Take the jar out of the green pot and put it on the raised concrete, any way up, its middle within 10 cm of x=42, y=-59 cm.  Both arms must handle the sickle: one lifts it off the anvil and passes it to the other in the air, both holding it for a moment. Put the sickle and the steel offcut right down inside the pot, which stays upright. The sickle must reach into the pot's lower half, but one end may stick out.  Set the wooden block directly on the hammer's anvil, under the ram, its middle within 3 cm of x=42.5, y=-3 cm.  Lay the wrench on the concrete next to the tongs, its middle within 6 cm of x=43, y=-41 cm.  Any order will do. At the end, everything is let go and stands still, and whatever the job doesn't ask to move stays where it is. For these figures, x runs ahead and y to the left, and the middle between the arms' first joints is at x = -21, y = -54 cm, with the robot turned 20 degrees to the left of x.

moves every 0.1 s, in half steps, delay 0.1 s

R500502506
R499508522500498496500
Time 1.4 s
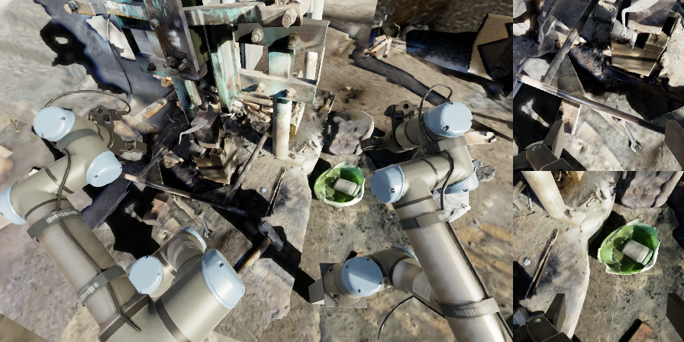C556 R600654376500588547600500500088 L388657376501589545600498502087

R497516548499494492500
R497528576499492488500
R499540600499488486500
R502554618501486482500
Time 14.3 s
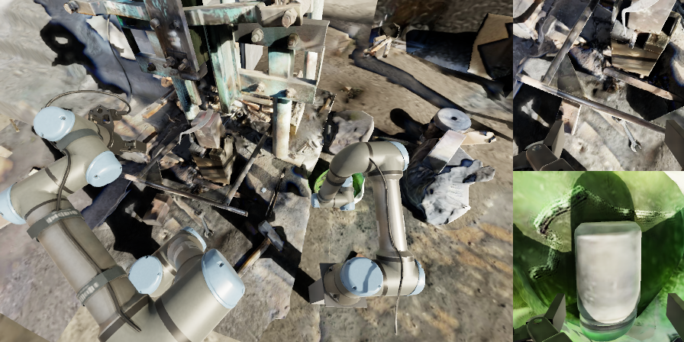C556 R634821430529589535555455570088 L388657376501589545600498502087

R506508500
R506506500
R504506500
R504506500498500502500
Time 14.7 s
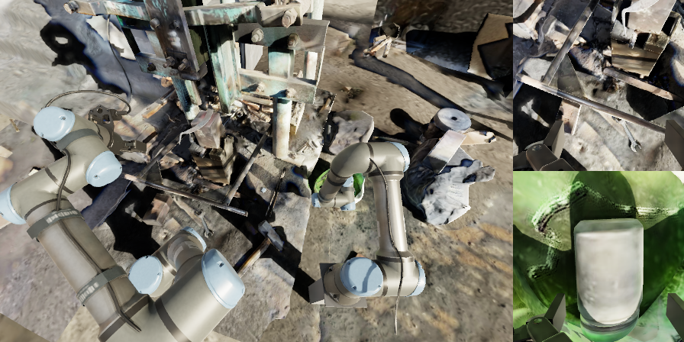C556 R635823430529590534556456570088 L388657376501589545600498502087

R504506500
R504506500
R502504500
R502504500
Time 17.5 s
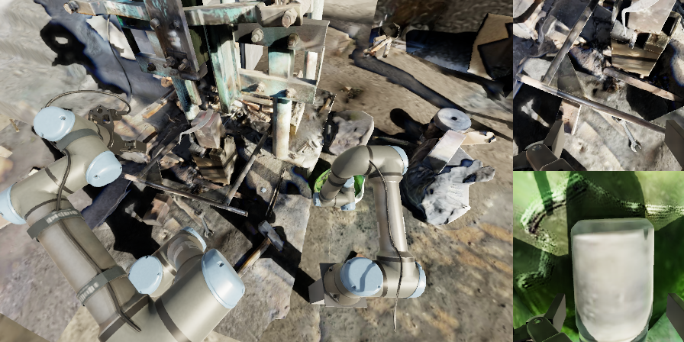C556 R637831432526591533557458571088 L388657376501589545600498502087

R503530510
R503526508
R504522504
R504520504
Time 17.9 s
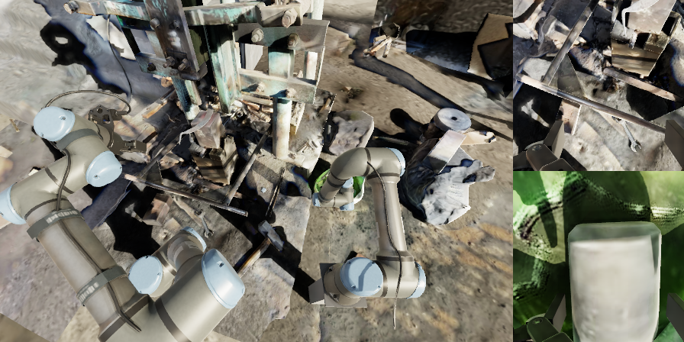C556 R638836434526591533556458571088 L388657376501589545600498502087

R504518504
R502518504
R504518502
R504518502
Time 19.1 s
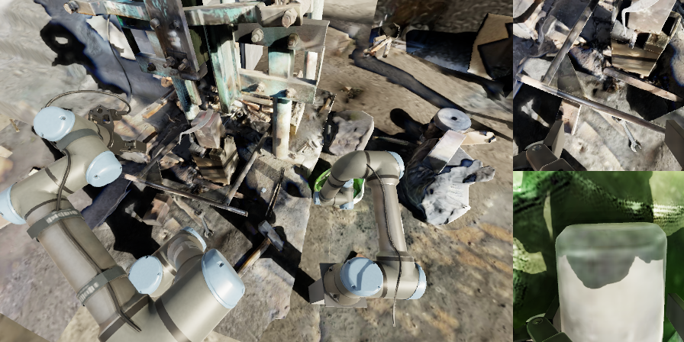C556 R641842439526591533556458571088 L388657376501589545600498502087

R509510509
R509510509
R509510509
R509510509
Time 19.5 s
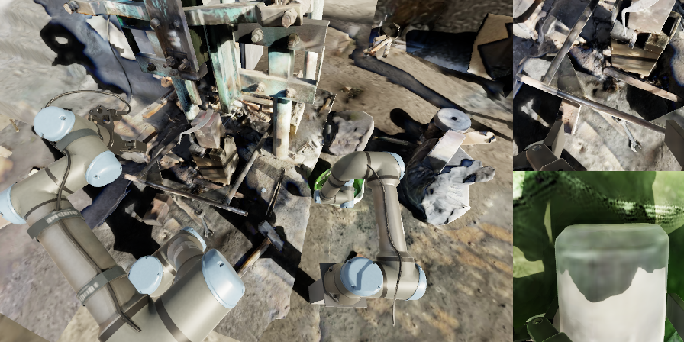C556 R643843441526591533556458571088 L388657376501589545600498502087

R509510509
R509508511
R509508509
R509510509
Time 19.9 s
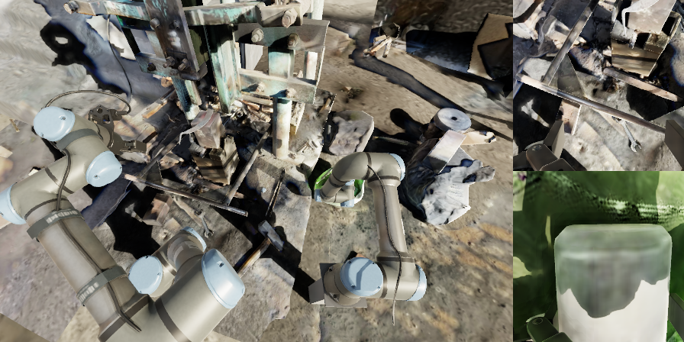C556 R645844443526591533556458571088 L388657376501589545600498502087

R509512507
R507514508
R506512506
R507510508
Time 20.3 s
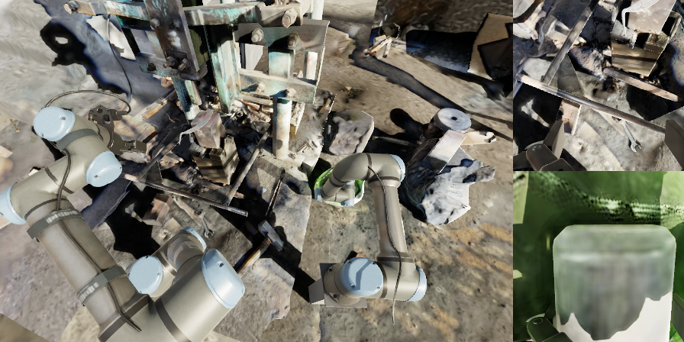C556 R646845445526591533556458571088 L388657376501589545600498502087

R504506504
R500504500
R500504498500498500460
R500504498500498500460
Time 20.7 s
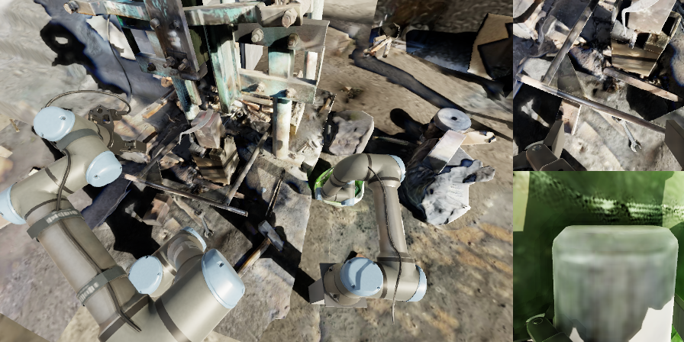C556 R647845446526591533556458571088 L388657376501589545600498502087

R500504498500498500460
R500504496
R500504496
R500504496
R500504498
R500504498
R500504498
R500504496
R500504496
R500498496
R498494496
R498484496
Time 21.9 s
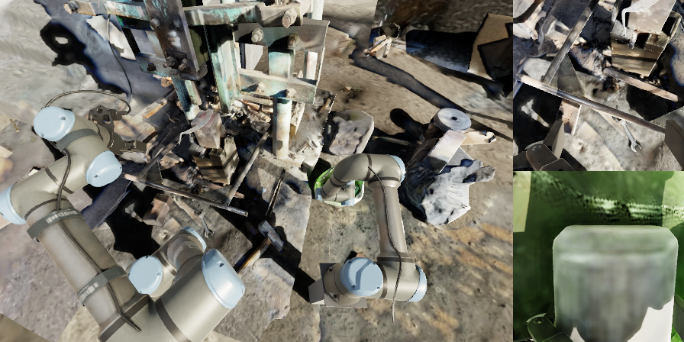C556 R647845446526591533556458572087 L388657376501589545600498502087

R498474500
R498466502
R496466500
R496466500
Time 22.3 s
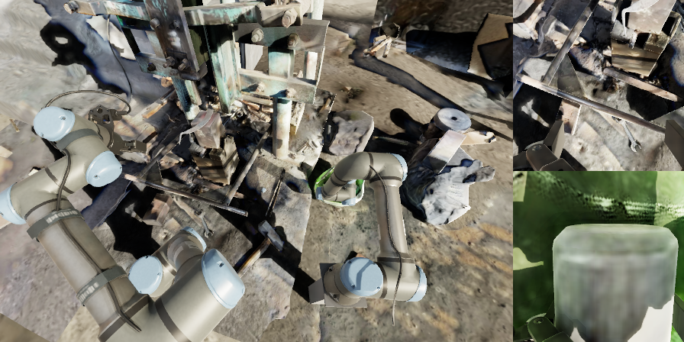C556 R647842445526591533556458572087 L388657376501589545600498502087

R496464500
R500464500
R502462500
R506468500
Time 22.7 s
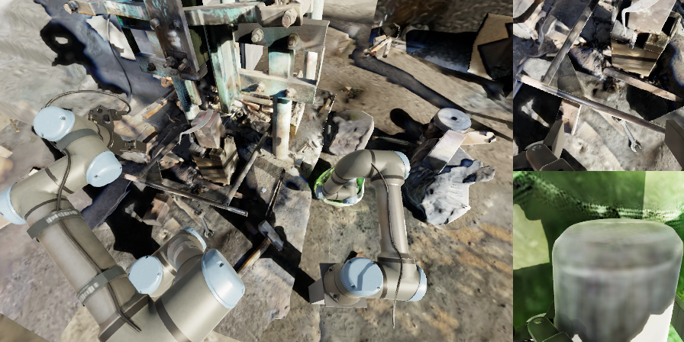C556 R645836444525591533556459572087 L388657376501589545600498502087

R506474502
R506484502
R506488504
R506492504
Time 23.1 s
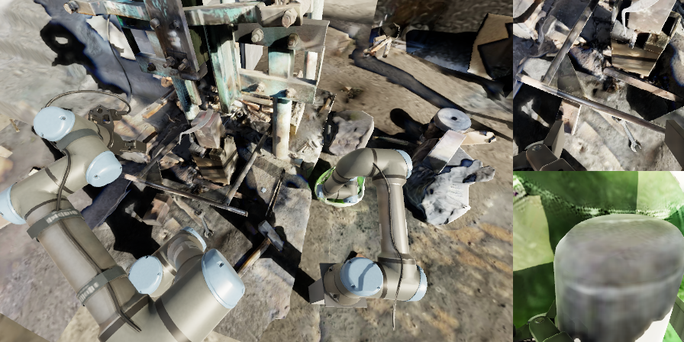C556 R645833444525591533556459572086 L388657376501589545600498502087

R506492504
R506492504
R506492504
R506494504
R506494504
R506494504
R506494504
R506494504
R506494504
R506494504
R500496502
R494500500500500500490
R488498501
R484496501
R482492503
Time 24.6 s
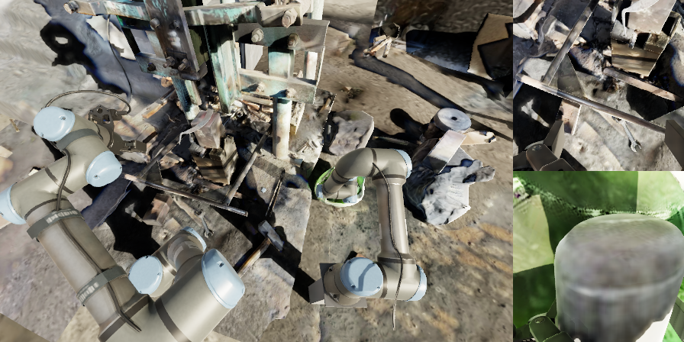C556 R644833443525591533556459572085 L388657376501589545600498502087

R482488505
R484486505
R486482503
R490476503
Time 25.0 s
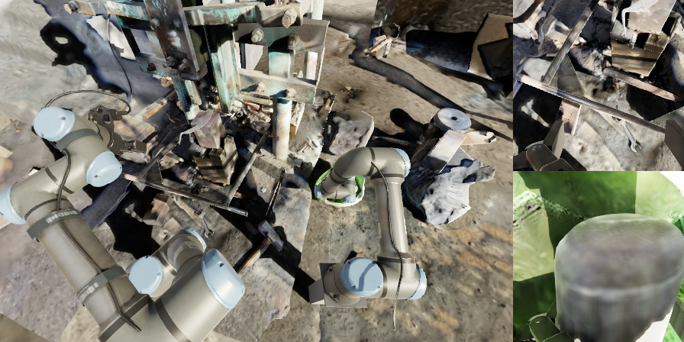C556 R641832444525591532556459572085 L388657376501589545600498502087

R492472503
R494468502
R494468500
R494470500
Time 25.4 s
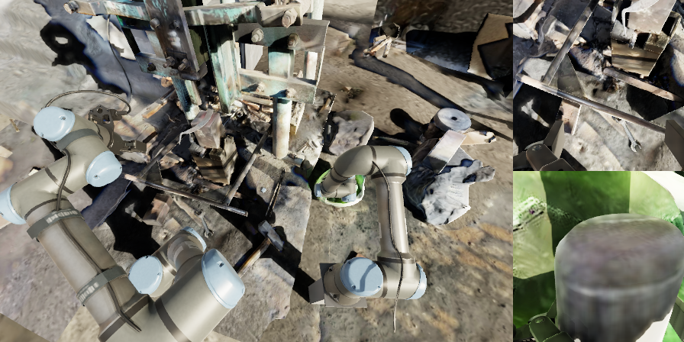C556 R640828443525591532556459572085 L388657376501589545600498502087

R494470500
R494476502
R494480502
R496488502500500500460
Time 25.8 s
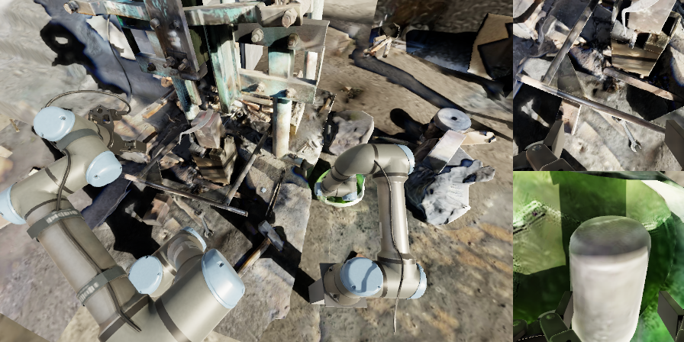C556 R639823443525591532556459572072 L388657376501589545600498502087

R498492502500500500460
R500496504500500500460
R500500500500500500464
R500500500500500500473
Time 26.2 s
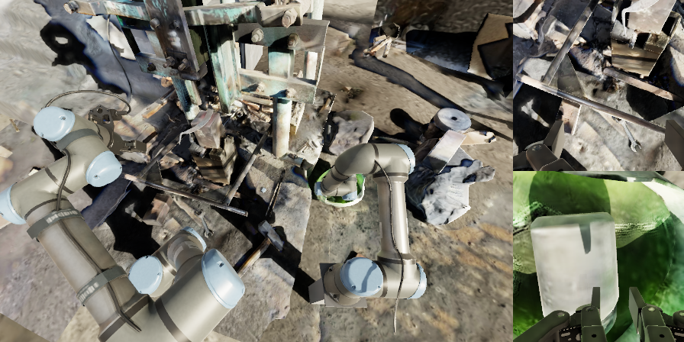C556 R639823443525591532556459572021 L388657376501589545600498502087

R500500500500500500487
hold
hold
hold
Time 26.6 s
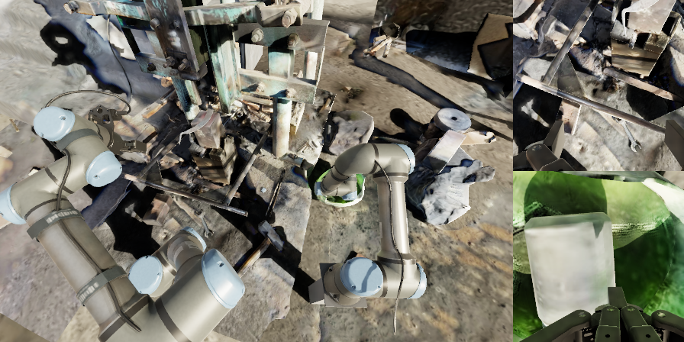C556 R639823443525591532556459572000 L388657376501589545600498502087

R498502498500500500514
R496504496500498500508
R491510491502496502530
R487516485502496502518
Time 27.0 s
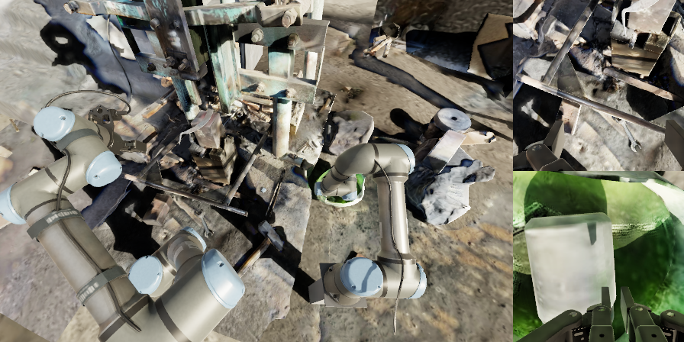C556 R639823443525591533556459572011 L388657376501589545600498502087

R489514487502496502521
R491512489502496502533
R491512491502496502523
R491514487500496502523
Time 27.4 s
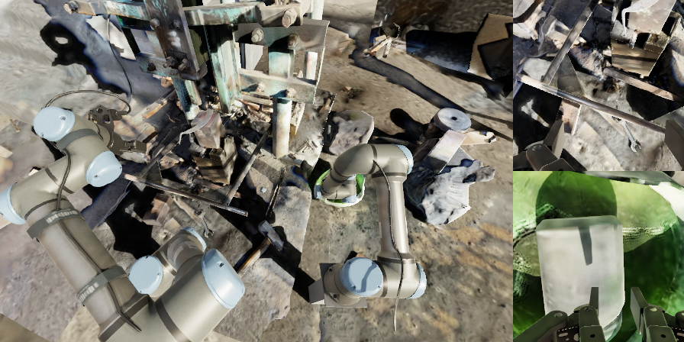C556 R637825441523591535554458573037 L388657376501589545600498502087

R493510490500498502511
R491508491500498502523
R493510492502498500523
R491510491500498500523
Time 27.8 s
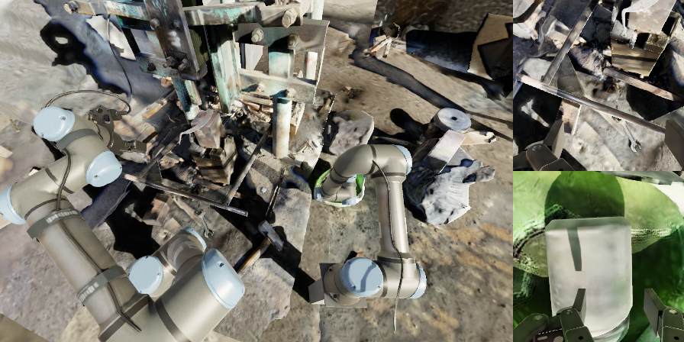C556 R636826439521591536554458573060 L388657376501589545600498502087

R493510492500496500511
R493508492
R496506494
R496506494500500502511
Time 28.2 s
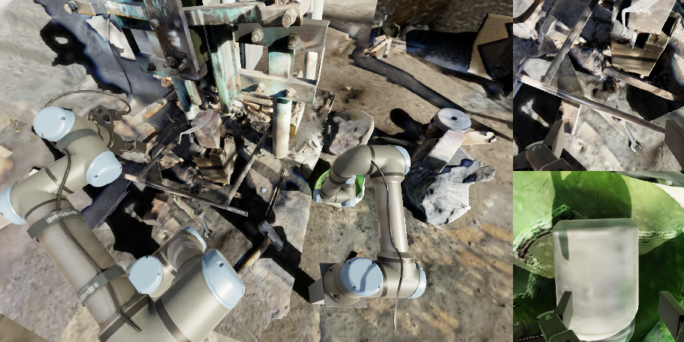C556 R635828438521591536553458574077 L388657376501589545600498502087

R496506494502498502511
R496508494502498502511
R497506492
R496506494
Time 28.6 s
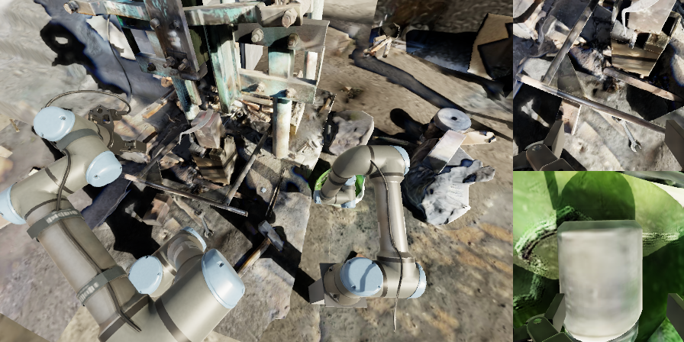C556 R634828438520591538552458574088 L388657376501589545600498502087

R496506494
R496506494
R498506494500498500500
R496506494
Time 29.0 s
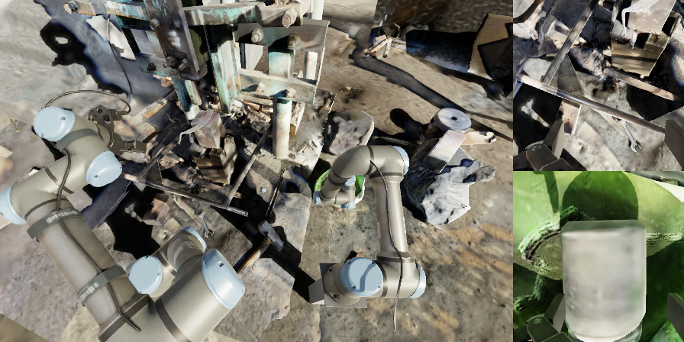C556 R633829437520591538552458574088 L388657376501589545600498502087

R496504496
R496504496
R498504496500498502500
R496506494
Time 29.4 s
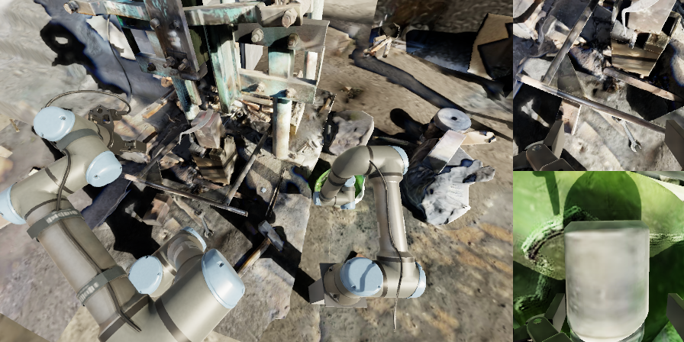C556 R633829437519591538552458574088 L388657376501589545600498502087

R498506494
R498506494
R498504496
R498502498
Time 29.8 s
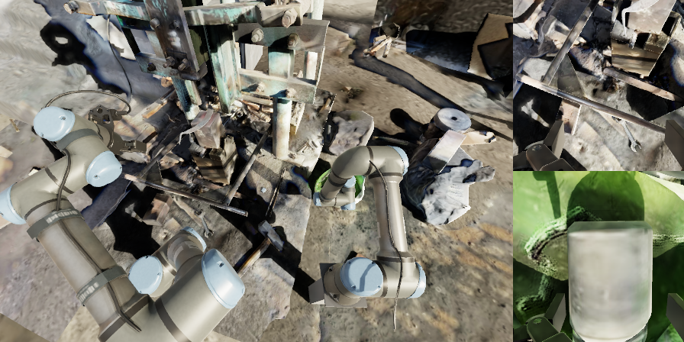C556 R632830436518591538552458575088 L388657376501589545600498502087

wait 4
R500506500
R500508502
R502518506
R505524508
R507530508
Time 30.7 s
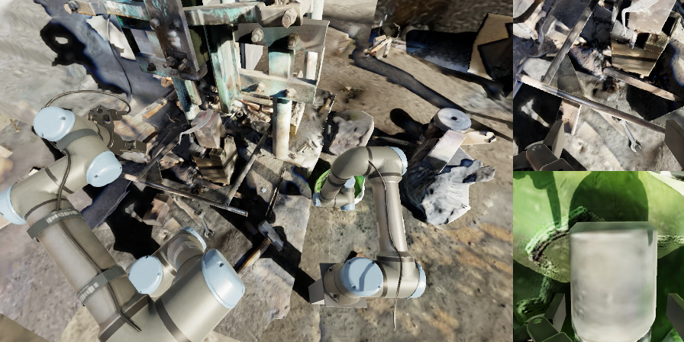C556 R632832436518591538551458575088 L388657376501589545600498502087

R506528506
R504524506
R504520506
R505516508
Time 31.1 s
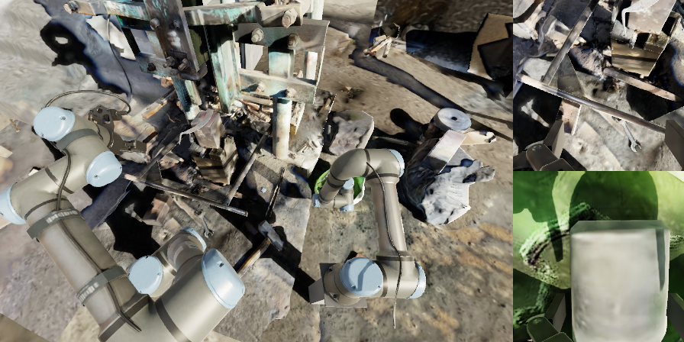C556 R633837437518591538551458575088 L388657376501589545600498502087

R504514506
R504514506
R504514506
R507512508502500500500
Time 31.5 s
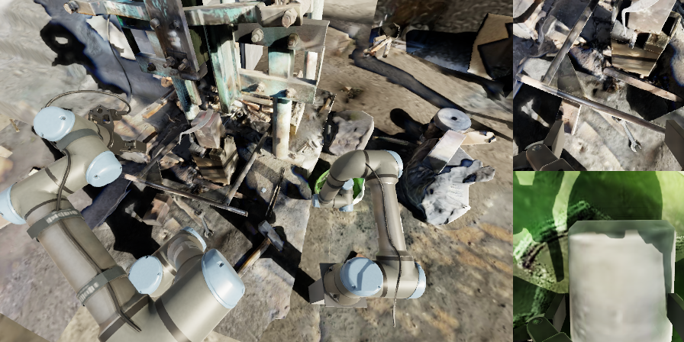C556 R634840438518591538551458575088 L388657376501589545600498502087

R507510508504500498500
R507508508506500496500
R509508509508500495500
R509508509508500495500
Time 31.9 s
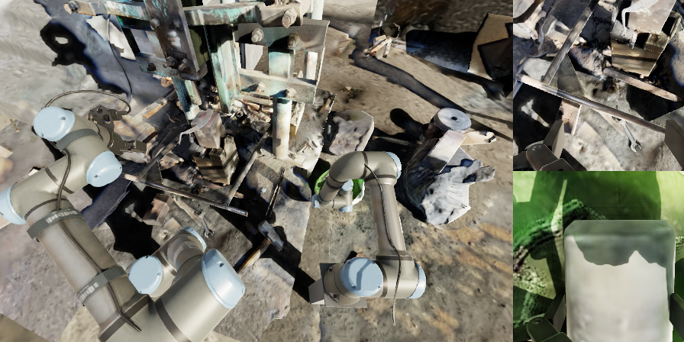C556 R635842440520589541551455573088 L388657376501589545600498502087

R509506511508500495500
R509506511506500496500
R509506511504498496500
R509506513
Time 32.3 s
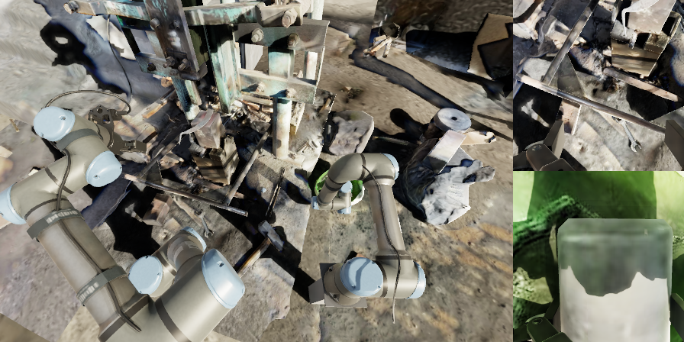C556 R636843442522587545549451571088 L388657376501589545600498502087

R509504513504500498500
R509506511
R509506509
R509508511498500500500
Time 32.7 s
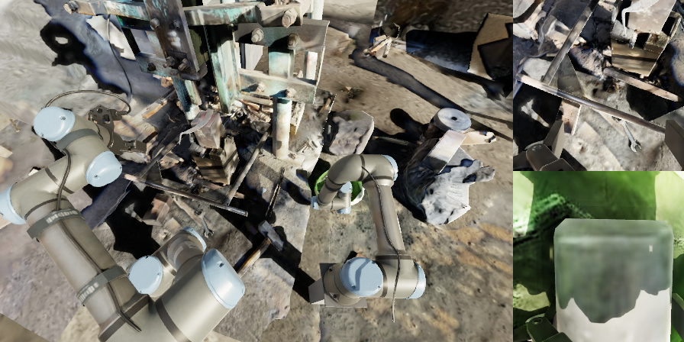C556 R638844444523586546549449571088 L388657376501589545600498502087

R509510509
R509510511
R509508509
R509506511
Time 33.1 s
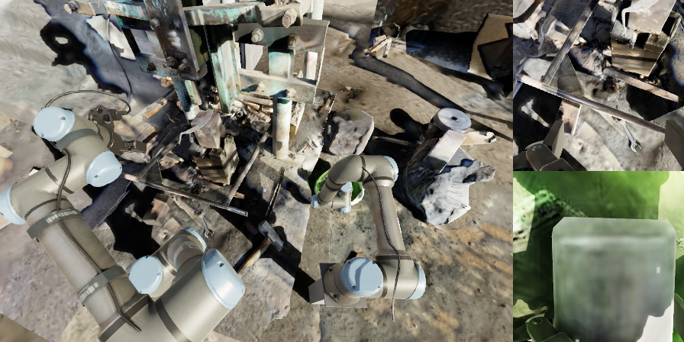C556 R639846446523586545549449571088 L388657376501589545600498502087

R509504511
R509498511504500500500
R509494511
R509490511504500498500
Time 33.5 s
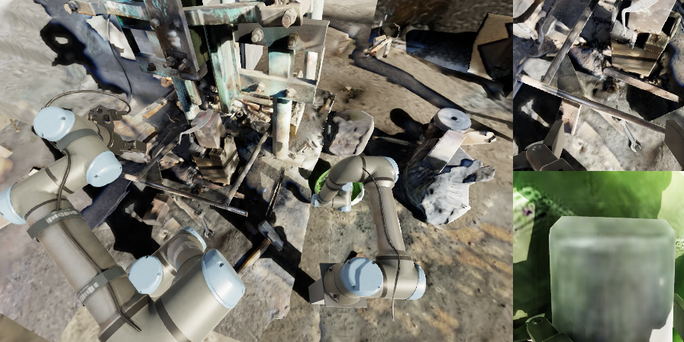C556 R640846448523586546549449571088 L388657376501589545600498502087

R509490511
R509488511504500496500
R507486514
R507486514
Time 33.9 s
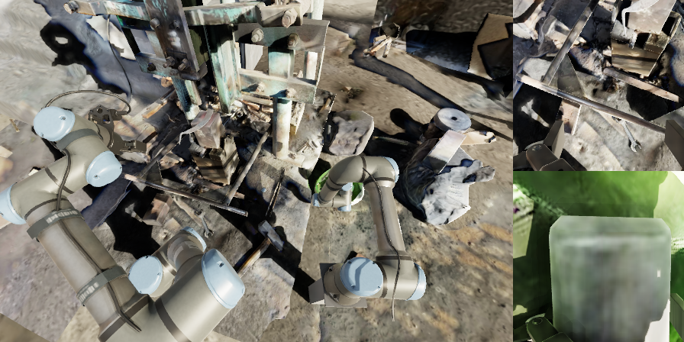C556 R642845449525585547548447570088 L388657376501589545600498502087

R505492510
R505492510
R505492510
R503492510
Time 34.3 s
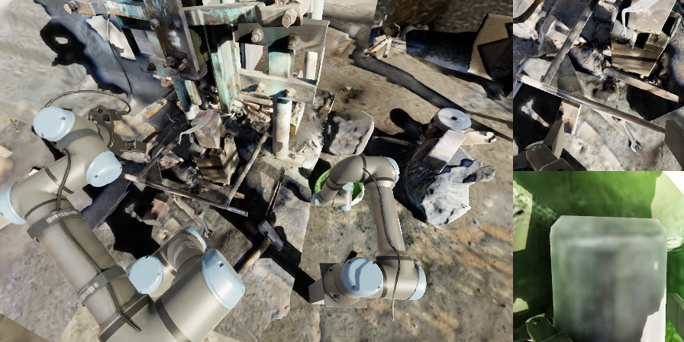C556 R642844450525584548547446570088 L388657376501589545600498502087

R503492508
R505492508500500502500
R505492508
R505492510
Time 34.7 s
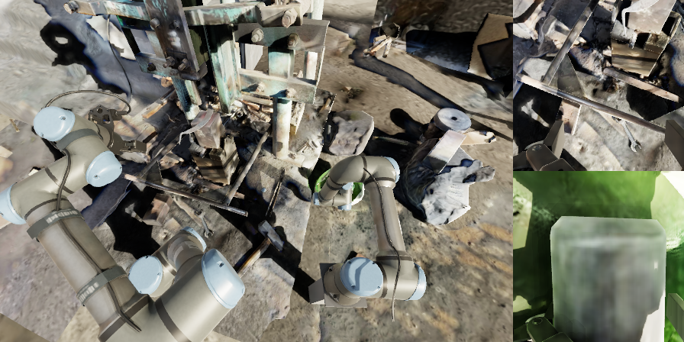C556 R643844451525585547548447570088 L388657376501589545600498502087

R503492508
R502492506
R502492504500500500460
R502494504500500500460
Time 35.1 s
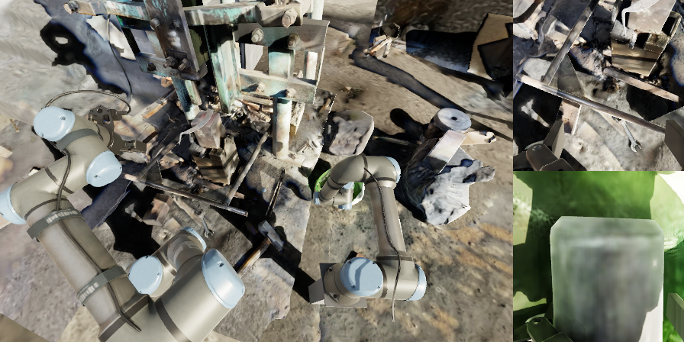C556 R643844451524585547548447570088 L388657376501589545600498502087

R502494504500500500460
R502496504500500500460
R500496502500500500460
R500498502500500500460
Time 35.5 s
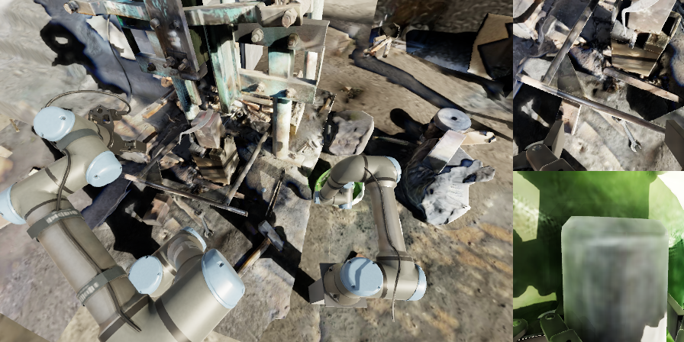C556 R643843451524585547548447570075 L388657376501589545600498502087

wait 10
R500498498
R500496498
R500490498
R498488496
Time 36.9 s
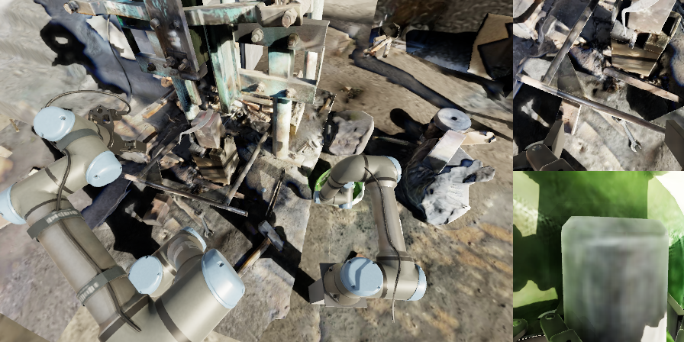C556 R643842452524585547548447570075 L388657376501589545600498502087

R497482492
R495480490
R495476488
R495474486
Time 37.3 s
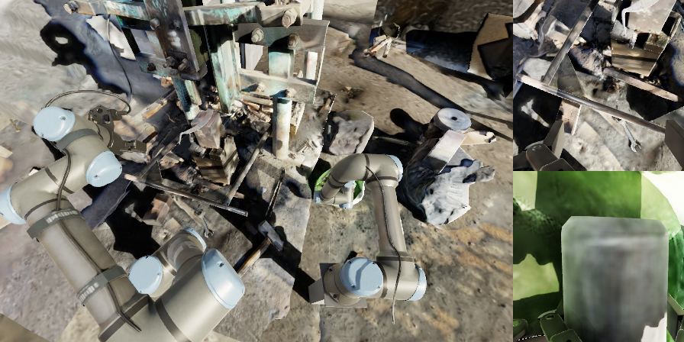C556 R643839450524585547548447570075 L388657376501589545600498502087

R495474484
R495472484
R493474484
R495472484
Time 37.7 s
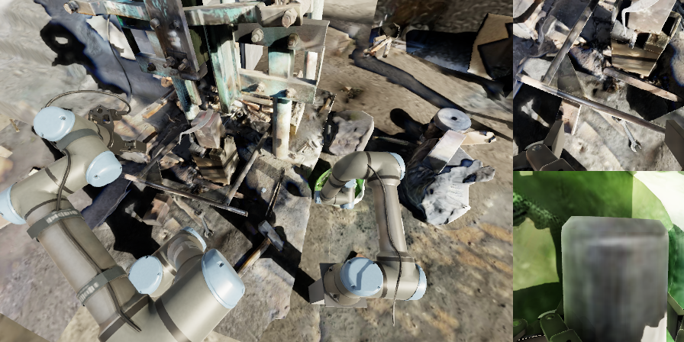C556 R642834448524585547548447570075 L388657376501589545600498502087

R495474486
R495472484
R493474484
R493474484
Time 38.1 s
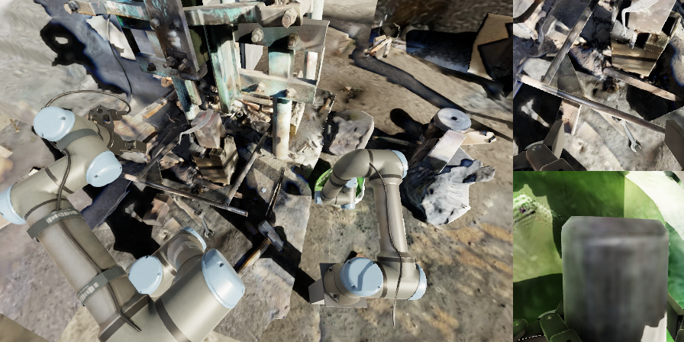C556 R641829445524585547548447570075 L388657376501589545600498502087

R495474486
R495472484
R495472484
R493474484
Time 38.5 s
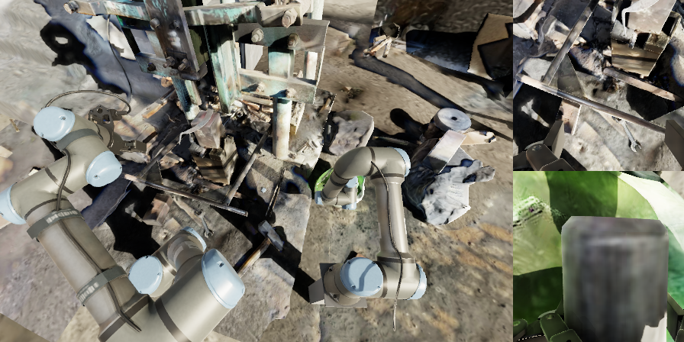C556 R640824442524585547548447570075 L388657376501589545600498502087

R495478488
R495484490
R498492494
R500498496
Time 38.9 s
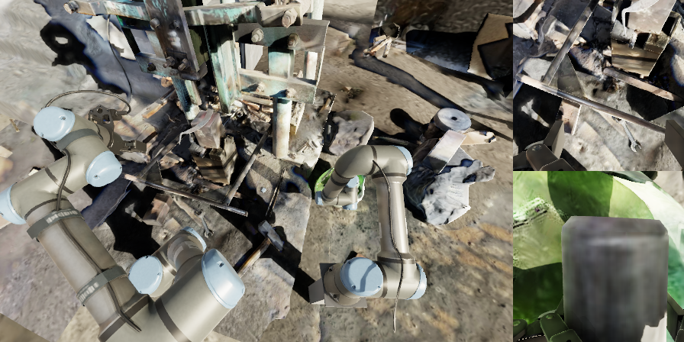C556 R639820440524585547548447570075 L388657376501589545600498502087

hold
hold
R490480495
R463432484500498498490
R432378469502496496490
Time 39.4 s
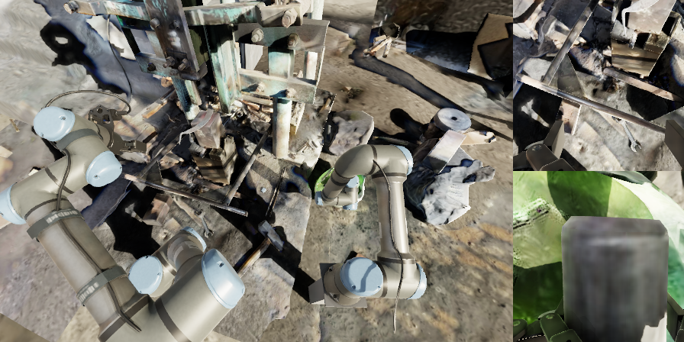C556 R638818439524585547548447570075 L388657376501589545600498502087

R417348452504494496490
R424358443504494498490
R449400453
R476456476
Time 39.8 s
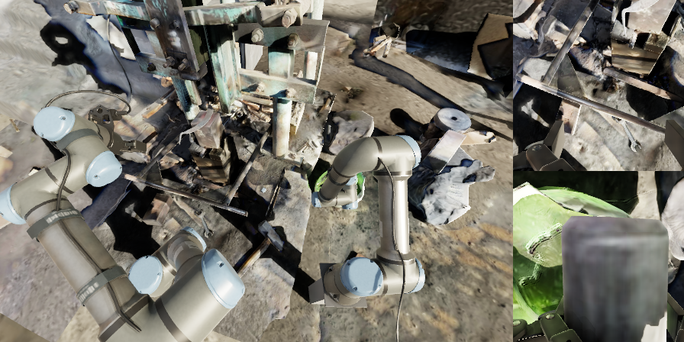C556 R624793431524583550544445571075 L388657376501589545600498502087

R495490492
hold
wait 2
R472508500500496498490
R400522503498490500490
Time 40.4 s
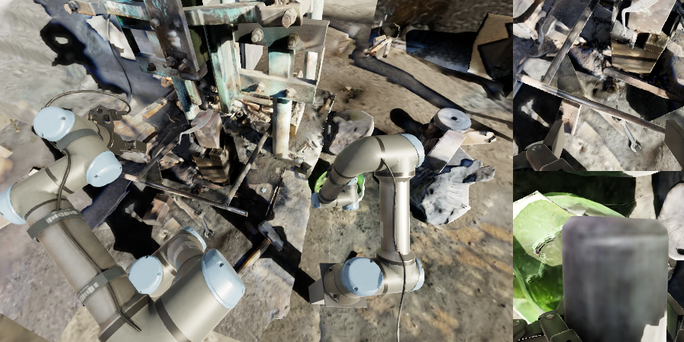C556 R622790429524583550544445571075 L388657376501589545600498502087

R307540497498482500490
R246552479496476500490
R237552458498472498490
R276544447500474498490
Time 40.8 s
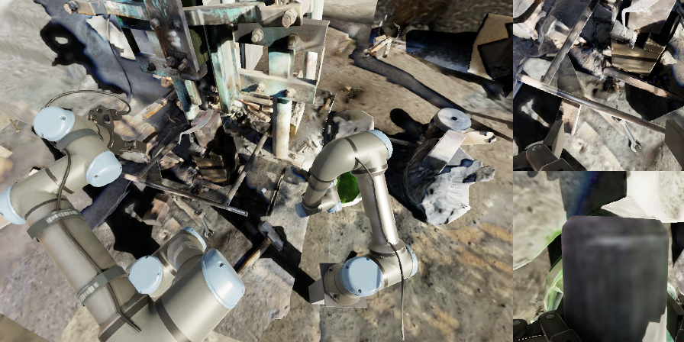C556 R587796428518584551535446576075 L388657376501589545600498502087

R353530454500482500490
R434516474500492500490
R485506493
hold
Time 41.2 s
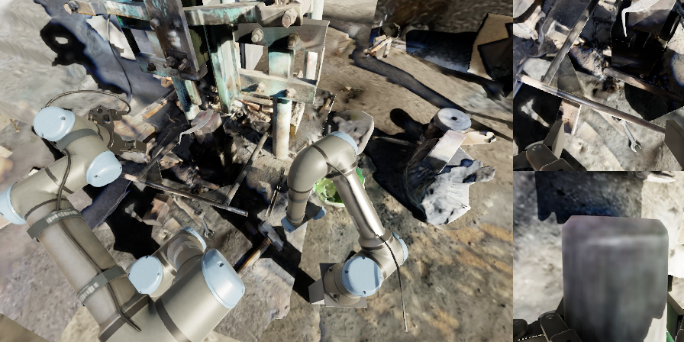C556 R563801421513584553527445579075 L388657376501589545600498502087

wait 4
R500506500
R498510500
R498510500
R498508500
R500508500
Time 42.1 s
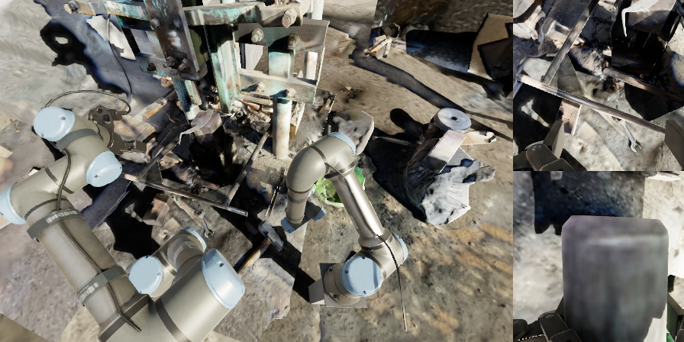C556 R563802421513584553527445579075 L388657376501589545600498502087

R500508500
R500506500
R500506500
R500506500
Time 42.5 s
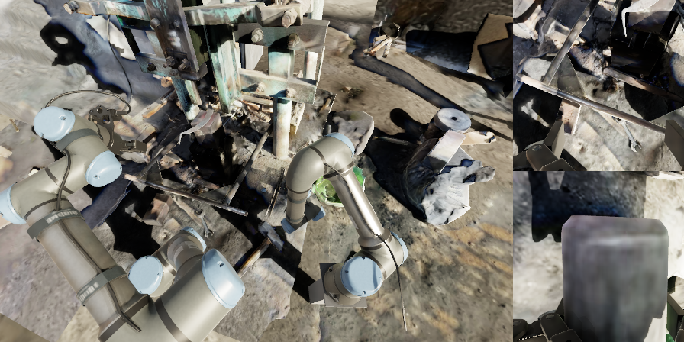C556 R563804421513584553527445579075 L388657376501589545600498502087

R500506500
R500506500
R500506500
R500506500
